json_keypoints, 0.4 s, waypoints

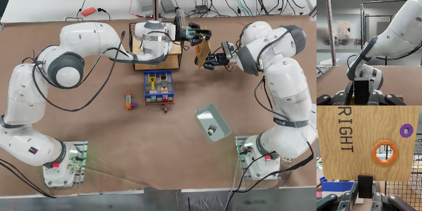R 499 -236 137, -3 100 1, 100 3 0, 27. L 501 -243 343, 4 -99 -11, -100 -4 1, 26. Camera -185 17 1055, 40 -1 -91, -4 -100 -1
{"right": {"points": [502.5, -356.1, 136.3, 475.7, -236.8, 137.1, 522.2, -235.4, 137.0]}, "left": {"points": [496.7, -124.0, 357.1, 478.5, -244.1, 343.7, 524.3, -242.2, 343.1]}}

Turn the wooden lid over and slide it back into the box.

{"right": {"points": [503.0, -357.1, 136.7, 489.6, -237.4, 137.2, 509.6, -236.9, 137.2]}, "left": {"points": [495.1, -122.9, 356.8, 489.4, -242.5, 343.5, 509.5, -241.7, 343.2]}}
